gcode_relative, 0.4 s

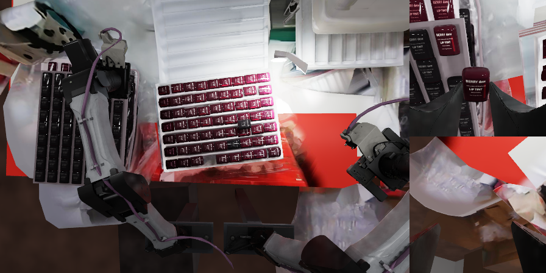R 228 -395 281, -2 1 -100, 73 -68 -2, 87. L 471 299 175, 34 -2 -94, -15 -99 -3, 30. Camera 295 -2 939, 4 6 -100, 0 -100 -6

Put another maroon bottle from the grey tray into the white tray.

T1 G91 G1 X0.0 Y0.0 Z0.0 A0.0 B0.0 C0.0 S87.0
T2 G91 G1 X-12.9 Y-49.2 Z3.1 A0.9 B1.7 C-9.1 S24.6
